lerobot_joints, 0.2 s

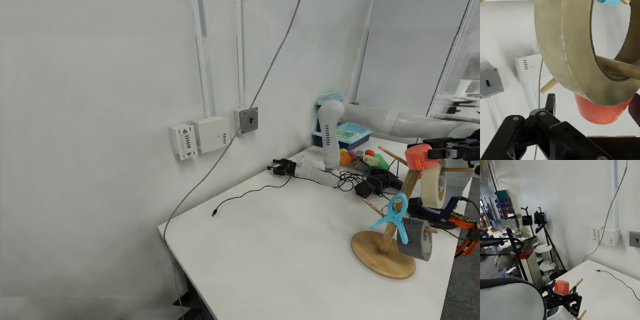R joints -129 31 92 -148 78 131 -130, 501 -115 352, 77 62 -17, -57 78 25, 76. Camera 441 470 560, 70 -55 -45, -64 -77 -5
{"j1.pos": -129.3, "j2.pos": 31.3, "j3.pos": 91.9, "j4.pos": -147.7, "j5.pos": 77.9, "j6.pos": 131.4, "j7.pos": -129.8, "grip.pos": 87}

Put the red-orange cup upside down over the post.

{"j1.pos": -130.9, "j2.pos": 31.4, "j3.pos": 92.4, "j4.pos": -147.9, "j5.pos": 76.8, "j6.pos": 130.6, "j7.pos": -128.9, "grip.pos": 88}
